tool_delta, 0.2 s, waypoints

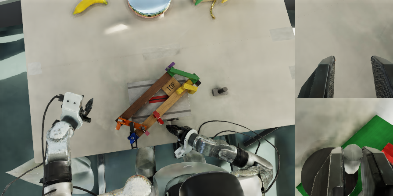R 90 794 14, -68 61 41, -70 -71 -10, 13. L -202 664 101, 23 65 73, 95 0 -30, 28. Camera 833, 0 99 16, 100 0 0

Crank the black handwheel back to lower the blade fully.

R502497506500500500498 L500500500500500500501
